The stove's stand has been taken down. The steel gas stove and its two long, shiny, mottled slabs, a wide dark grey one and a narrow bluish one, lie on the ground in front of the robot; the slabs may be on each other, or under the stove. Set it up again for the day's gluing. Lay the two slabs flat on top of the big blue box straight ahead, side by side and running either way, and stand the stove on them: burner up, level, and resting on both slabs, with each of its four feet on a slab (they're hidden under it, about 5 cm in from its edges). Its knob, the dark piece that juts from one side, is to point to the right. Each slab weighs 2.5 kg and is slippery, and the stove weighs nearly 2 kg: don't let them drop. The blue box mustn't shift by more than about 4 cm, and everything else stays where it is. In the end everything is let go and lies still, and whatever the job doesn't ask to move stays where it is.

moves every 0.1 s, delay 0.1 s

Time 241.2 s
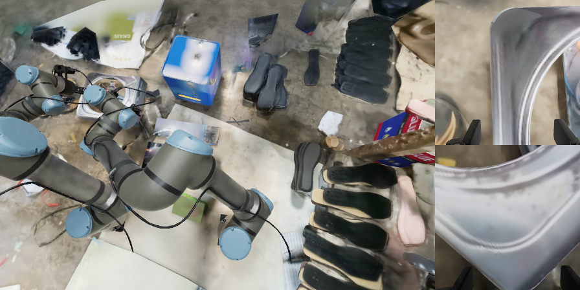C576 R373728337495600508580499560087 L306726377504596529599500485082

R498480499 L499482500
R499480499 L500482501
R499484499 L499486501
R499485499 L500486500
R500484499 L501485499
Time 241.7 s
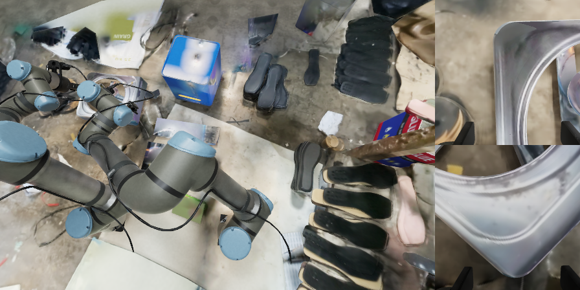C576 R373721337495600508580499560087 L306719377504596528599500485087

R500481499 L501482499
R500480499 L501482499
R500480499500501501500 L501482499
R501480499 L502482499
R501481498 L502482499
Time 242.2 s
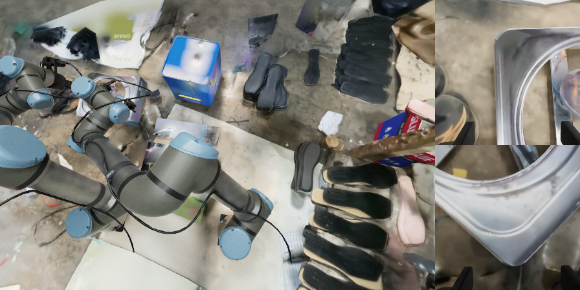C576 R374714337494600508581500559087 L307711377504596528599500485087

R501484499 L501485499
R504487497500503500500 L504489495500501500500
R508490495500505500500 L507492491500502500500
R511491494500506499500 L510494487500503500500
R512493494500505499500 L511494487499503500500
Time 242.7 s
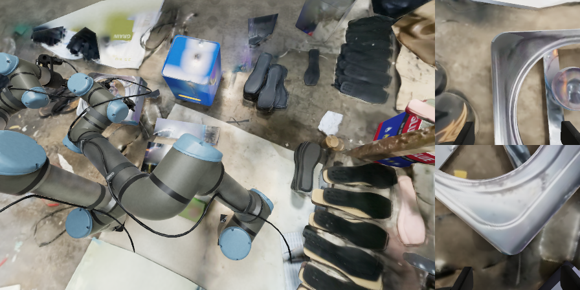C576 R376709336495600508583500555087 L309706374504596528599500483087

R512493494499505499500 L511495487499503500500
R512493493499505500500 L510494488499503500500
R512492493499505500500 L510495487
R508494495500504500500 L508496491500502500500
R508496495500504500500 L508499491500502500500
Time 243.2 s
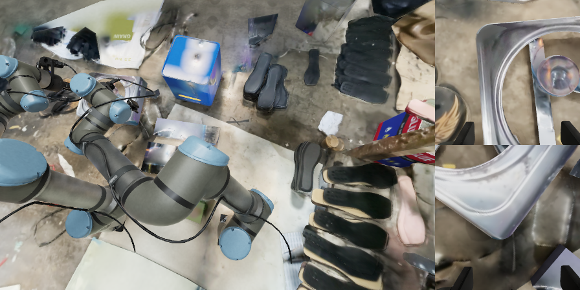C576 R381706333496600507587500549087 L313704369505596527598500480087

R510500495500505500500 L509501490499503500500
R512500494500506500500 L511502487
R512500494500506500500 L511502487499503500500
R512500493500505500500 L510502487
R512500494500505500500 L510502488500503500500
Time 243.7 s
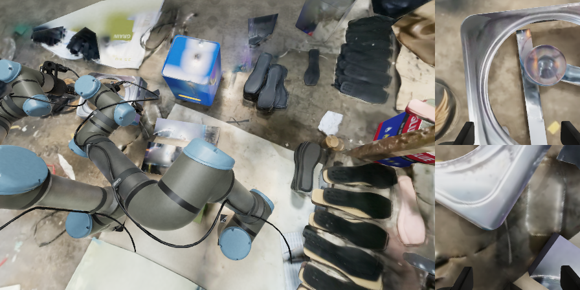C576 R386707331497600506591500542087 L317705364506596526597500476087

R512500494500506500500 L511502488499503500500
R510500495500505500500 L510502489499503500500
R511501494500505500500 L510502488499503500500
R511501494500505500500 L510502487
R512500493499506500500 L511502488500503500500
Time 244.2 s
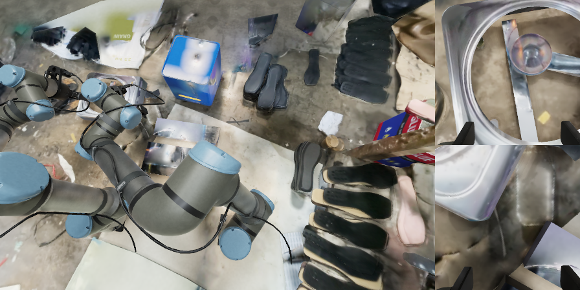C576 R392708328498600506594500534087 L322707358507597524596500471087

R512500494499506500500 L511502488500503500500
R512500494499505500500 L510502488499503500500
R512501493500505499500 L510502487499503500500
R512500493500505500500 L511503487499503500500
R511500494500505500500 L510503488
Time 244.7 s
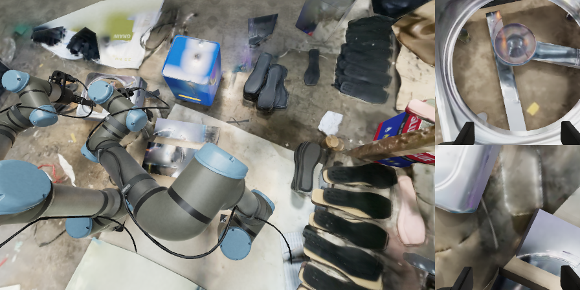C576 R397709326499600505596500527087 L326708353508597523594500467087

R510500495500505500500 L510502489500502500500
R510501494500506500500 L509502488500503501500
R512501494500506500500 L511502487499503501500
R512501494500506500500 L510502488499503500500
R512500494499505500500 L511502488499503500500
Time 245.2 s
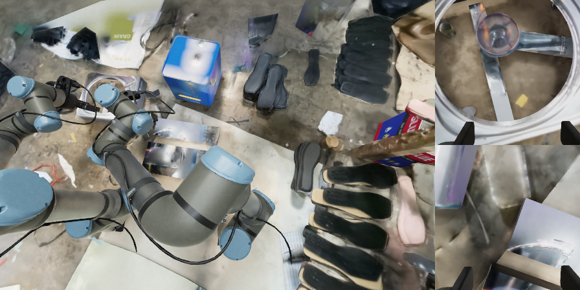C576 R403710323500600504598500518087 L331709347508597522593500463087

R512501493499505500500 L511503487500503500500
R512500493499505500500 L511503487500503500500
R510501494500505500500 L509502488
R510500495500505500500 L509502489499502500500
R511501494500506500500 L510502488499502500500
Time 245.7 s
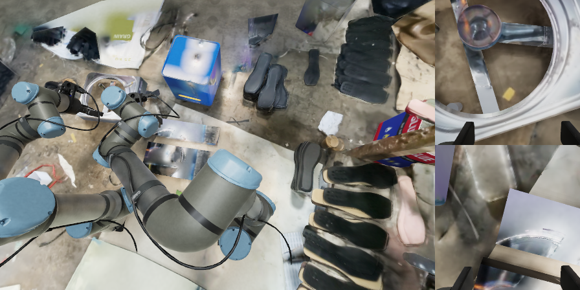C576 R407711321500600503599500511087 L335710342509597521591500459087

R512500494500506500500 L511503487499503501500
R512501493500506500500 L511503487499503500500
R512501494500505500500 L510503487499503500500
R512501493499506500500 L510502487499503500500
R512501494499506501500 L511502487500503500500
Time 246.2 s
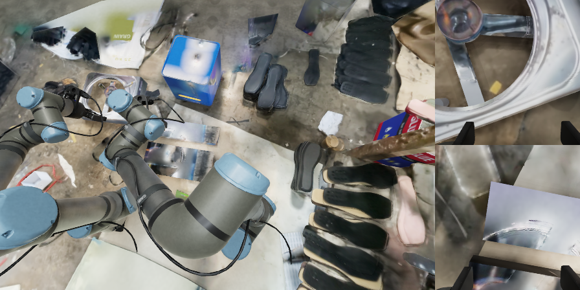C576 R413713318501600502600499501087 L340712336510598519589500455087

R510500494499505501500 L510502489
R511501494500504500500 L509503489499502500500
R511500494500505500500 L510503488499503501500
R512501494500506500500 L511503486499503501500
R512501494500506500500 L511503486500503500500
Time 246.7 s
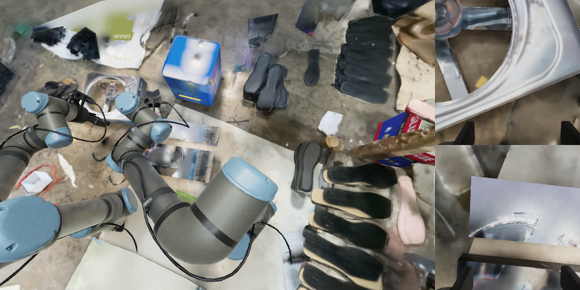C576 R418713315500600501600500493087 L344713331510598518588500452087

R512501494500505500500 L510502488500503500500
R512501494500505500500 L510502488499503500500
R512501494499506501500 L510502488499503500500
R510501494499505500500 L509503488
R510501494500505500500 L510503488500502500500
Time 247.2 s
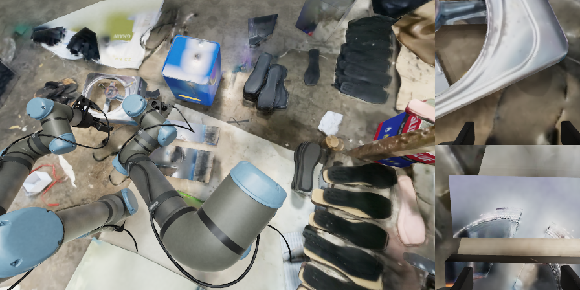C576 R424715313500600500599500485087 L349714326510598517585500448087

R511501494500505500500 L511503488499502500500
R512501493500506501500 L511503487499503501500
R512501494499506501500 L510503487499503501500
R512501494500505500500 L510503487500503500500
R512501494500505500500 L510502487500503500500
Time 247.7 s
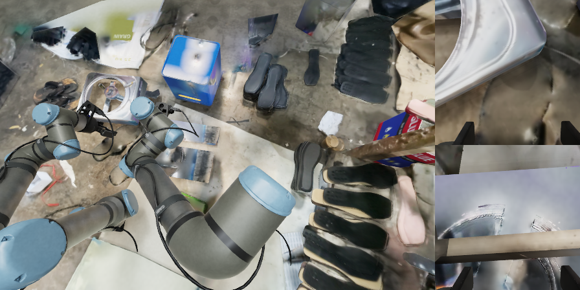C576 R429716310500600499597500476087 L353715320510598515583500444087

R512501494500505500500 L511503487499503500500
R510501495499505500500 L510503488
R510501494499505500500 L510503488499502500500
R511501494500506500500 L510502488500503500500
R513502493500506501500 L510503487499503500500
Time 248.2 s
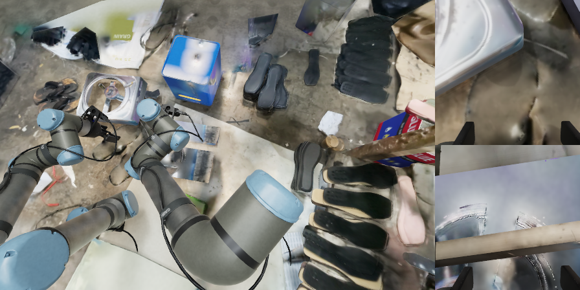C576 R435717307500600498595499468087 L358716314510598514580500441087

R512501494500506501500 L510503487499503500500
R512501493499505500500 L510503487499503500500
R512501494500506500500 L511503487500503501500
R512502494499505500500 L511503487499503501500
R510501495500505501500 L510503488
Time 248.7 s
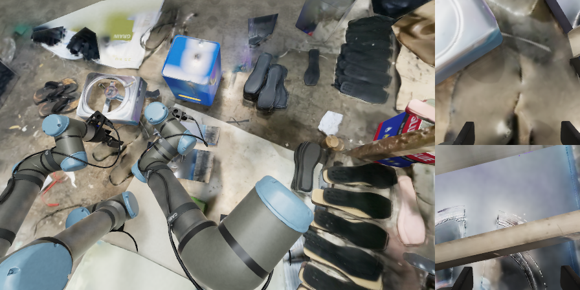C576 R440718305499600497592500460087 L362718309510599513578500437087

R510501494500505500500 L509503488499502500500
R511501493500505500500 L509503487500502500500
R512502494499506500500 L510503487499503500500
R512502494499506501500 L511503487499503500500
R512502494500506501500 L511503487499503500500
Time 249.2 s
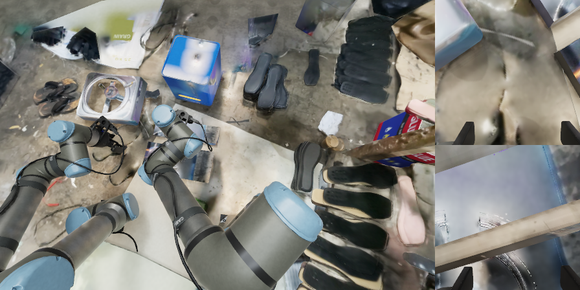C576 R445719302498600496588499453087 L367719304510599512575500434087

R512501493500505501500 L511503486500503501500
R512501494500505500500 L510503486499503501500
R511501495500505500500 L509503488
R511502495500505500500 L509503489499502500500
R511502495500505500500 L510504488500502500500
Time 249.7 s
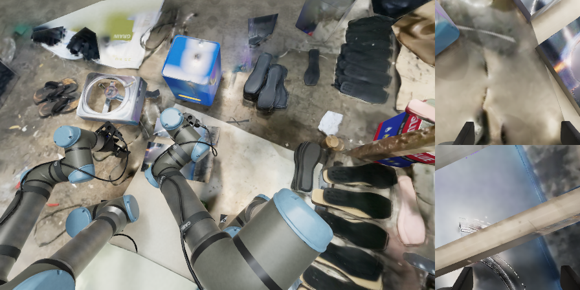C576 R451720300497600496584500445087 L372720298509599510572500431087

R512502494499506501500 L510504487499503500500
R512502494500506501500 L510504487499503500500
R512502493500506501500 L510504487499503500500
R511502493500505500500 L511504486500503501500
R512502494499505500500 L510503486
